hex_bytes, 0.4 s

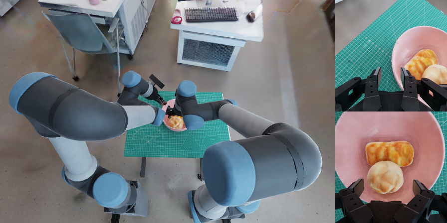R 78 886 475, -5 100 4, 98 6 -21, 85. L -12 872 584, 47 86 19, 59 -15 -79, 36. Camera 1002, 2 86 51, 100 -2 0

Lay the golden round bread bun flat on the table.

7FC8007CC83A7C880001780080080080080080094E
